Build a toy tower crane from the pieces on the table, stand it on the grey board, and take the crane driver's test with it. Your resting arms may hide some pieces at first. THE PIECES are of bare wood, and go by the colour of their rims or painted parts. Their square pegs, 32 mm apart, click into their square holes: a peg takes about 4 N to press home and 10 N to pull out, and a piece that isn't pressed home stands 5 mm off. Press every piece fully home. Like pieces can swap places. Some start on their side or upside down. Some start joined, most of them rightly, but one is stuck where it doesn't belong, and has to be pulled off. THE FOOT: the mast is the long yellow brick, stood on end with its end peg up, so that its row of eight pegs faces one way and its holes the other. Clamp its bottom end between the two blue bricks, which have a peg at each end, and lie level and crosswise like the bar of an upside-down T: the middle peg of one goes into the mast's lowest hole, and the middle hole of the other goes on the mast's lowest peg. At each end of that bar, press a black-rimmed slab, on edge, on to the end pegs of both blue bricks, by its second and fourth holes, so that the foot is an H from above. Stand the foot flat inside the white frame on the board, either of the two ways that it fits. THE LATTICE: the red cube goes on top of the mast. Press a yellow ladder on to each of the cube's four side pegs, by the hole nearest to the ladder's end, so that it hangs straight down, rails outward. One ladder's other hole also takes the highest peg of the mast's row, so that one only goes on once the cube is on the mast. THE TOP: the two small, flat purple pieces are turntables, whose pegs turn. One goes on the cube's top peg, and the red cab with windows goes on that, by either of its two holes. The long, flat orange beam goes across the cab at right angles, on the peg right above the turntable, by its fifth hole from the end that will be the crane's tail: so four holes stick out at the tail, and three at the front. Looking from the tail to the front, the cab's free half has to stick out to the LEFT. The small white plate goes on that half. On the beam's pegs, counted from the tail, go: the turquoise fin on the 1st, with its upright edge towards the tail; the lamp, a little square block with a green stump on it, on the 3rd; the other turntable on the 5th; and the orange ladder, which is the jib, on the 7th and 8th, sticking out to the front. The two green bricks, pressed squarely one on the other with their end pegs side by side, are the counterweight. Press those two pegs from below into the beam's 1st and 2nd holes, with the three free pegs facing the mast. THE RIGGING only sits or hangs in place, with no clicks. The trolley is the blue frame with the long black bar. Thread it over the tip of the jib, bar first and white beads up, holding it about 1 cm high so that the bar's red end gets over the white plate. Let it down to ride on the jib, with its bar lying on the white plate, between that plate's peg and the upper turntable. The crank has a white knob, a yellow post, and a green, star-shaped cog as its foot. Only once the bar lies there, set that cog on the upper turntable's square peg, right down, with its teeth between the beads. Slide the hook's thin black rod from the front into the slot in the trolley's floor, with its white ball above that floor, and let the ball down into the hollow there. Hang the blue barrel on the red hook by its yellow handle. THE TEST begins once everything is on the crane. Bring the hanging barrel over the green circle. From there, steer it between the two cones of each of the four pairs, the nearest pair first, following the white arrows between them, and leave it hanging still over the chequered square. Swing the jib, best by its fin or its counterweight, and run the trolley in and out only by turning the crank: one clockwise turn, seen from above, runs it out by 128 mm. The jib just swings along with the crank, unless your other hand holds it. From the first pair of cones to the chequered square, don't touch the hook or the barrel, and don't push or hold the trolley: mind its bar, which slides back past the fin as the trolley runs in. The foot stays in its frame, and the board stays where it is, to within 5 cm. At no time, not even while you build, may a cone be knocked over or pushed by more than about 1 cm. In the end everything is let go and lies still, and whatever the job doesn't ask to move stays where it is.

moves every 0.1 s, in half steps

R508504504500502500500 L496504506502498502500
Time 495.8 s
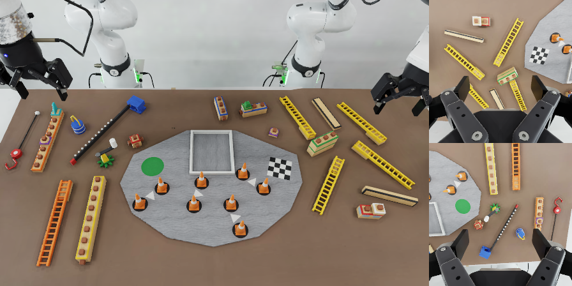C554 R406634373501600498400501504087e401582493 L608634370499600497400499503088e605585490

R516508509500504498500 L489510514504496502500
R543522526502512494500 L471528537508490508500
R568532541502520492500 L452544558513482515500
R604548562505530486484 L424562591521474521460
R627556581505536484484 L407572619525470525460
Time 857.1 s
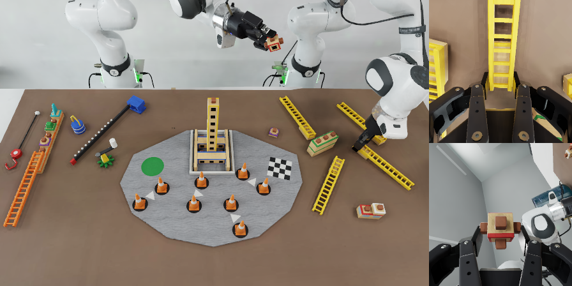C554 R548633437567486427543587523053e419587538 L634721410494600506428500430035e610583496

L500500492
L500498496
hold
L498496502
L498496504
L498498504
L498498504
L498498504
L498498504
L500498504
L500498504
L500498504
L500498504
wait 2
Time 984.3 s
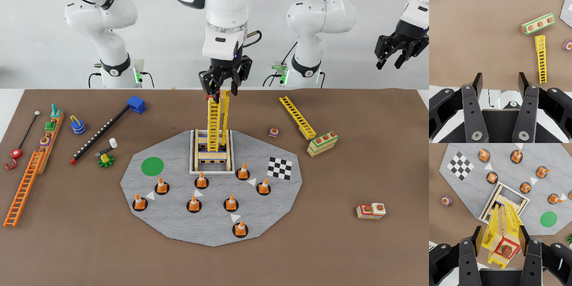C554 R512649394504600495418500443054e420590478 L631647430499600500401499489055e611586548

R573550485484394507518
R573550487484392507518
R574548489482392507516e514528452
R574548491482394509500e514530450
R580550497482394509500
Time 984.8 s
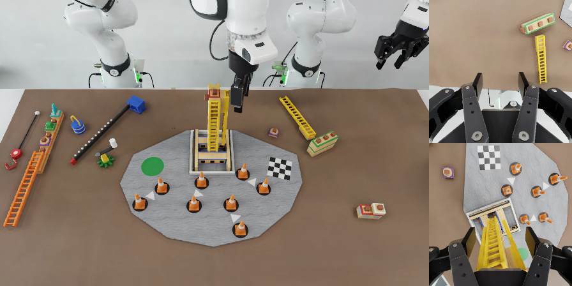C554 R524657396505599488476489403071e423592474 L631648430499600500401499489055e611586548

R584554497482394509500
R598564510482394511500
R609572524481394513500
R627580541481394513500
R638586553481396515500
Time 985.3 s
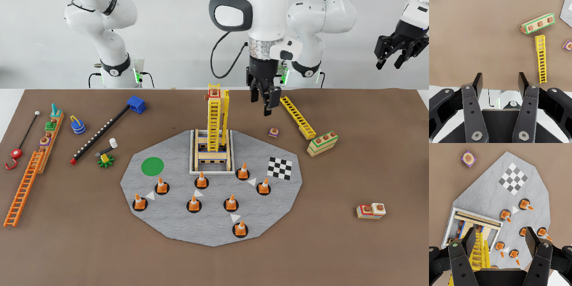C554 R540668402508598481546479414071e428597469 L631648430499600500401499489055e611586548

R644590558479396515500
R648590558479396517500
R650590556479396517500e592596453
R652588552479398519500e600608458
R654590550481398521500
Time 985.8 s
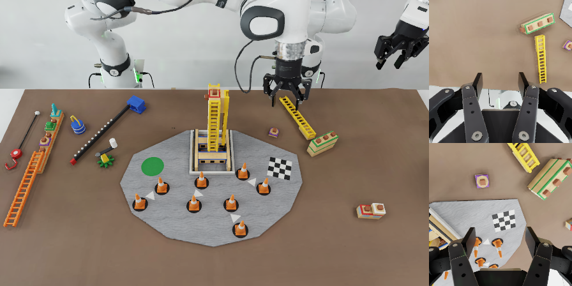C554 R563682417511595472593480469071e440607465 L631648430499600500401499490055e611586548

R652594550481400523500
R643600542481410523500
R633604533481418523500
R606600514483440519500
R584594497487456516500
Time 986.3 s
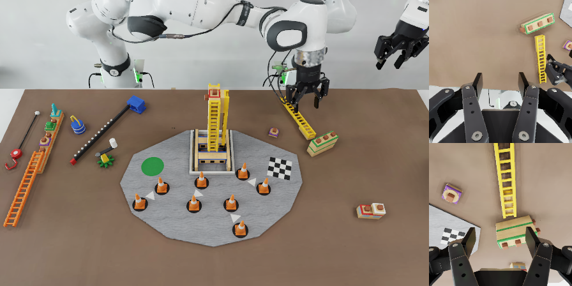C554 R585698428516594470596492526071e456623464 L631648430499600500401499490055e611586548

R557574482492476510500
R537556473494490506500
R523536471494498504500
R515522475494500504500
R513516480492502502500
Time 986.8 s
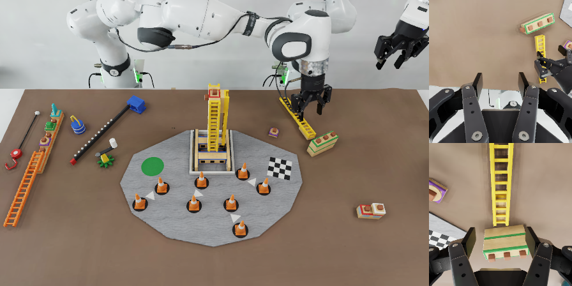C554 R590704427516594471594495535071e461631465 L631648430499600500401499490055e611586548

R513516486494502502500
R512518488494504504500
R512518488494504502500
R512516488494504502500
R510510488
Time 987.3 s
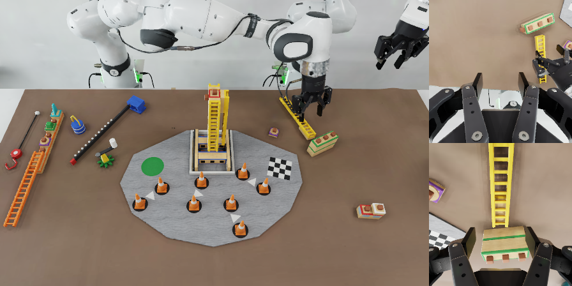C554 R590707427515594468593497536071e463633466 L631648430499600500401499490055e611586548

R507502486
R502496490
R500492494
R498492498
R498496502
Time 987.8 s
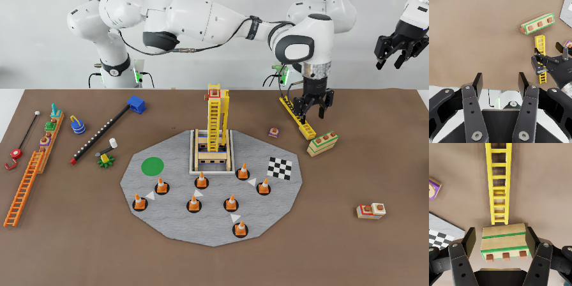C554 R591707425515593468594497534071e464635467 L631647430499600500401499490055e611586548

R498498504
R498498504
R496498504
R496498502
R496498502
R496498502
R496498502
R496498502
R496498502
R496498502
R496498500
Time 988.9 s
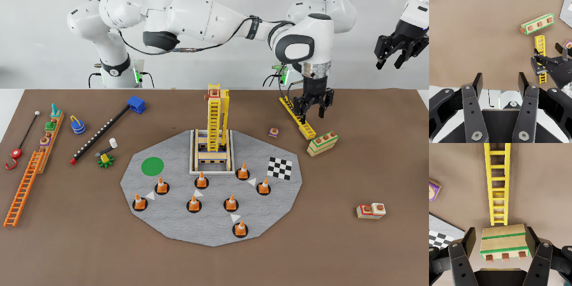C554 R592707425515593468594497534071e464635467 L631647430499600499401499490055e611586548

R496498500
R496498498
R496500498
R498500498
hold
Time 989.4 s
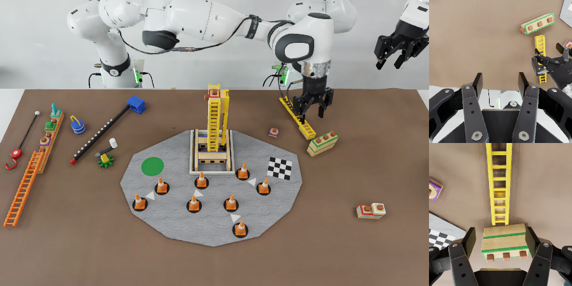C554 R591706425514593467594497534071e464634467 L631647430499600500401499490055e611586548

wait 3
R502508498
R504516496
R506534488
R509552480
R513562478
R519568479
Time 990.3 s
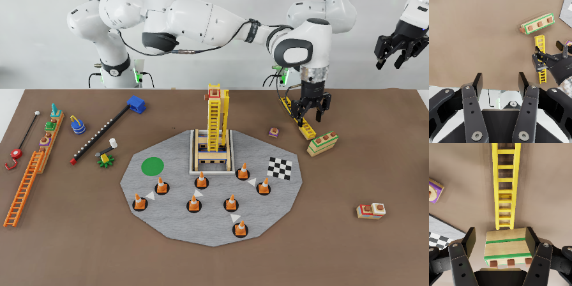C554 R590711424513593467594499534071e464636466 L631647430499600500401499490055e611586548

R523560481
R525550481
R525534483
R525524487
R524516491502498496472
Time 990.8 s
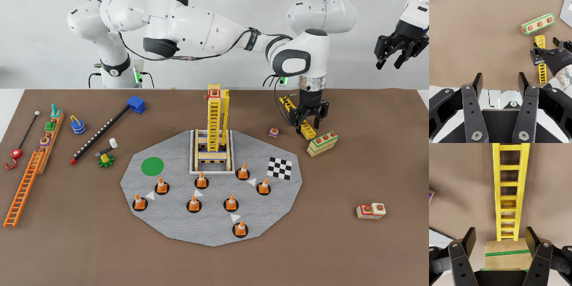C554 R590718422513594468594499533071e465640465 L631647430499600500401499490055e611586548

R524512493500498496472
R524512493500498496466
R524512495500498496481
R524514495500498496490
R522510493
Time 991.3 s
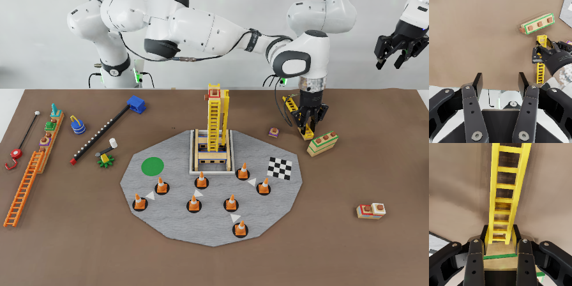C554 R591719423513594468594498534034e465641465 L631647430499600500401499490055e611586548

R517502487
R511494484
R505488484
R500488490
R498490496
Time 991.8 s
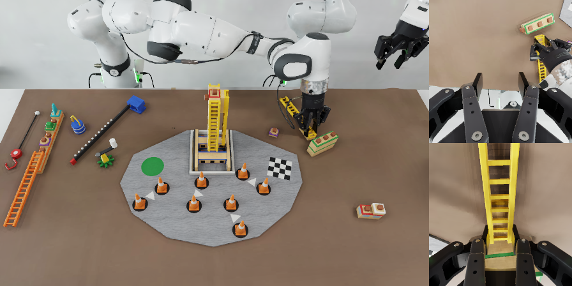C554 R593719421515593468594497534032e467644466 L631647430499600500401499490055e611586548

R498496502
R498498504
R498498504
R498498504
R496498502
R496498502
R496498502
R496498502
R496498502
R496498502
R496498502
R496498502
R496498502500500502467
R496500500500500502467
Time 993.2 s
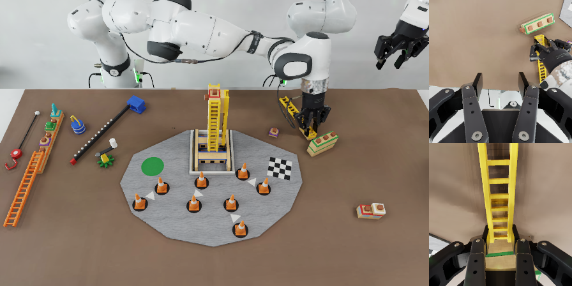C554 R593719421515593468594497534032e467643467 L631647430499600500401499490055e611586548

R496500500502500502468
R496500498502500502469
R496500498502500500469
hold
hold
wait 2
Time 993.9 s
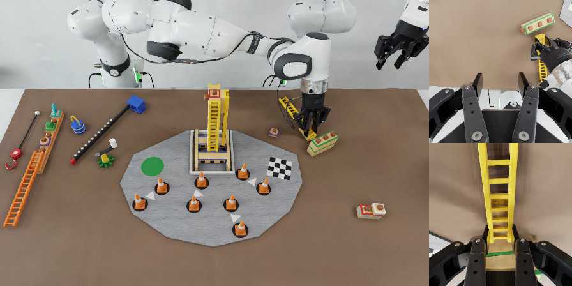C554 R593719420515593468594497534031e467643466 L631647430499600500401499490055e611586548

R500500504
R500500506
R502500506
R502500504
hold
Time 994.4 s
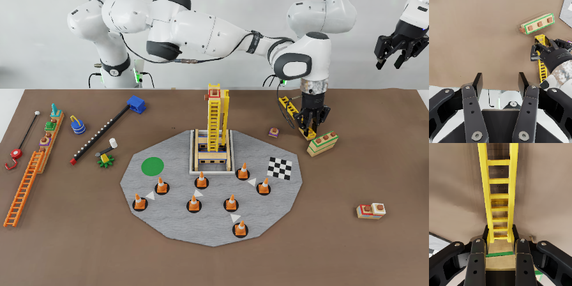C554 R593719421515594468594497534031e466643466 L631647430499600500401499490055e611586548

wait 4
R502496500
R502490500
R500470502
R496452502500502500490
R477434513502514492490
R457422526503524486490
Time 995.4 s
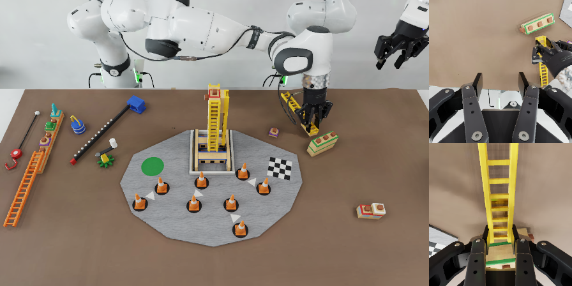C554 R593712422517594469594493532031e464639465 L631647430499600500401499490055e611586548

R424424545509544474490
R422446543507540478490
R390454558511552470490
R367458577518568461490
R385472568515556467490
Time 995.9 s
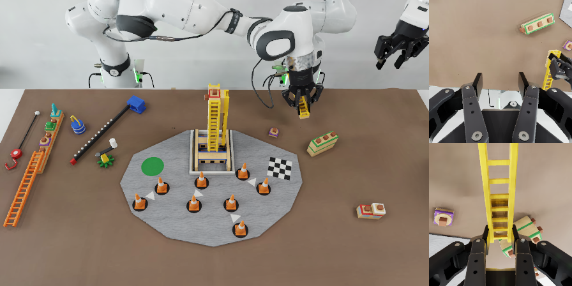C554 R582701432528592472596471501031e447617461 L631647430499600500401499490055e611586548

R359468579519566463490
R345460586528578455490
R330450596536590445490e351342624
R317446579540596446490e359346677
R342446548532578457490
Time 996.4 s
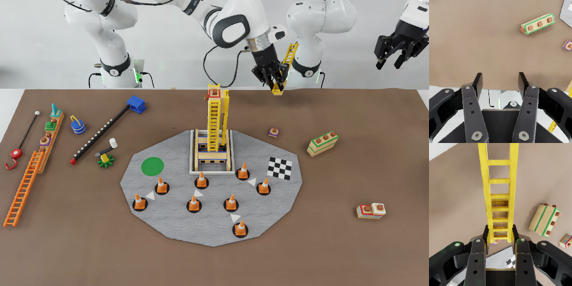C554 R558691451546586479569450448031e423594472 L631647430499600500401499490055e611586548

R373464517521562471490
R408488500511550482490e455448616
R426492495517550479490e448476548
R442476496523546473490
R436448490536554457490
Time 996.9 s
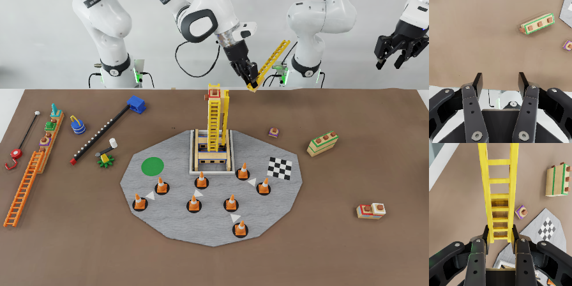C554 R538692452547584472541452423031e411583491 L631647430499600500401499490055e611586548

R454436490532542457490
R438418492544550448490
R420404493556558438490
R400398492567568433490 L490500498500504500500
R386392490573572429490 L482498495500508502500
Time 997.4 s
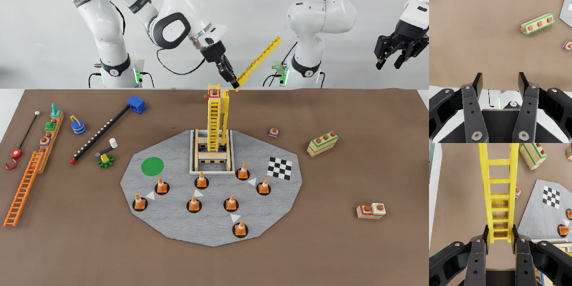C554 R522687449559577475493474404031e392584489 L631647430499600500400499490055e612586548

R382390489577572429490 L446496488500522506500
R382392489581570429490e291562522 L415492479500536512500
R395398484583566431490e294582508 L367490467497554518517
R407402478585562429490 L333486460495564524517
R429408467591558429490 L314480453493572528517
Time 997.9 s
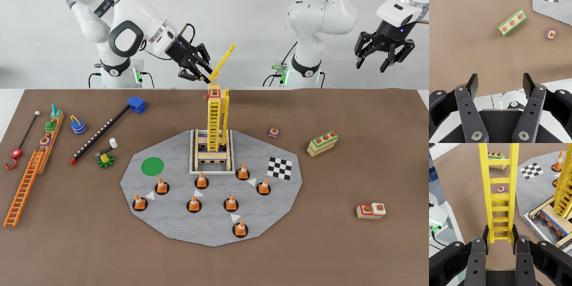C554 R501676444575562479450534420031e363592491 L613647426493600498402493520069e616586546

R446416456595558430490e345618464 L306478449491576530505
R466422447599552432490 L306478445491578530500
R480426443601548434490 L306480441489578528500
R490430438603542434490e387664424 L306482435487578528500
R493432434607538434490 L302484432487578528500
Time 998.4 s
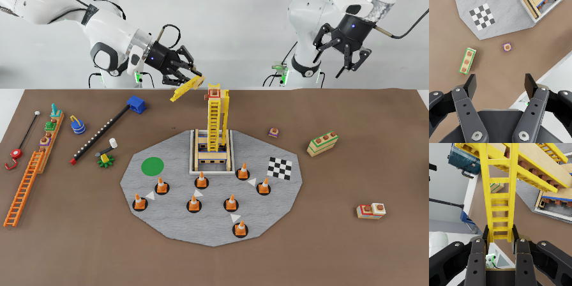C554 R492668433588544482453585478031e342611485 L578643419475597496427484567072e621585539

R491434428611534434490 L303484430485576525500
R489436422613530436490 L303484430481576525500
R489436422615524436490 L303486428479574525500
R487436421615518434490 L303486430477574527500
R487438419615514434490 L314496435477566525500
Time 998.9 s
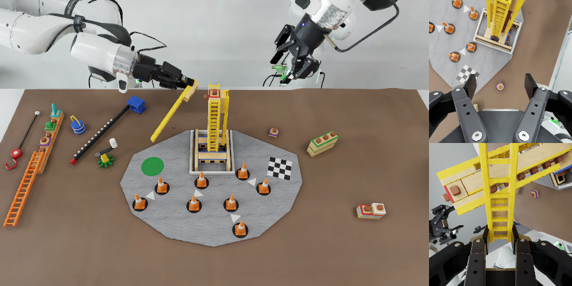C554 R487663420596524485486586549031e329640478 L543640411459591496471491595072e617581524

R487440419617510436490e481712469 L324506437477560523500
R487442417619504437490 L356520446483544517500
R487444415616500438490 L382530455489532514500
R497450418608496444490 L417528465496518510500
R507456422600494448490e534626455 L443524472500510508500
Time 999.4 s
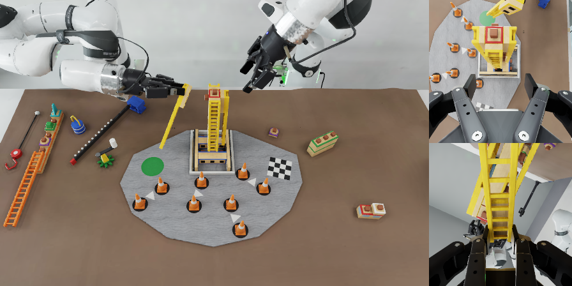C554 R483656408599502489510533594031e326666476 L522644405452588497496502600072e609580514

R529464435578492457490e542590440 L463512479502504506500
R544472448557492466490 L473504481504502506500
R552476460535494477490 L475502483504502506500
R551478464523498485490 L475502483504500506500
R539480467514500489490 L475504485506500506500
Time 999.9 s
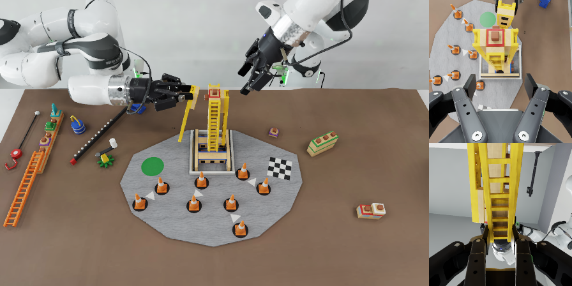C554 R490654405599492492508505600031e331673468 L521645404452588496497502600072e608580513

R525482469510502490490 L475504485506500506500
R511484468508502490490 L479506485504500504500
R503486468508504490490 L486506487
R501486468508504492490e511514486 L492504492
R501486470508504492490e511514486 L498500496
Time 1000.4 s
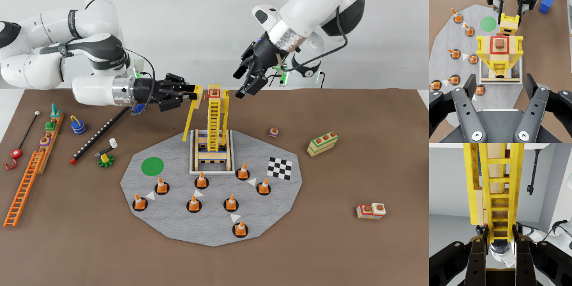C554 R492653404599491492508503600031e333673465 L517646402450587498497501600072e606580510

R501486472506502492490 L502496500
R503490476504502492490 L504496504
R505492482502500494490 L506498506
R506492490502500494490 L506498508
R504494496 L506498508
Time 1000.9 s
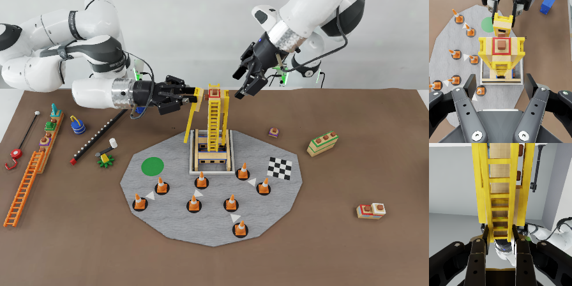C554 R493652401599489491509501600031e334674464 L517646402450587498497501600072e605580510

R500496500 L506498508
R496496502 L506498508
R494498502 L504498508
R494498502 L504498506
R494498502 L502498506
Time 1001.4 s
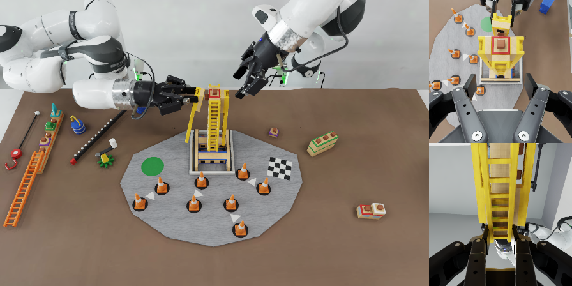C554 R493652400599488491509500600031e334675463 L518645402450587498497500600072e605580510

R496498502 L502498506
R496498502 L502500504
R496498502 L502502504
R496498502 L502504502
R496498504 L500504502
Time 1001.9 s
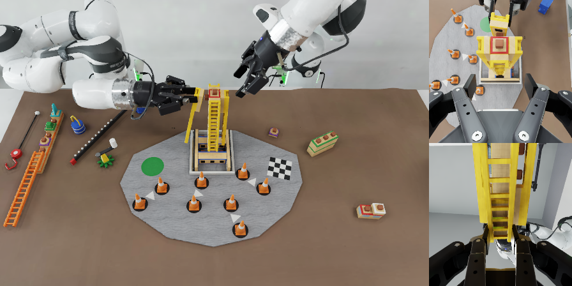C554 R493652400599488491510500600031e334675464 L518645403450587498497500600072e606580510

R498498504
R500498506
R500498506
R500498504
hold
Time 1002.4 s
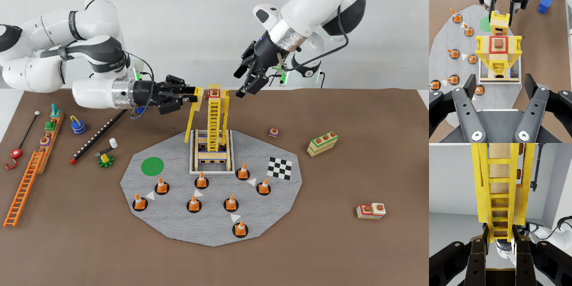C554 R493652401599488491509500600031e334675464 L518645403450587499497500600072e606580510

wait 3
L496506496
L494512496
L486526495
L478536493
L474540493
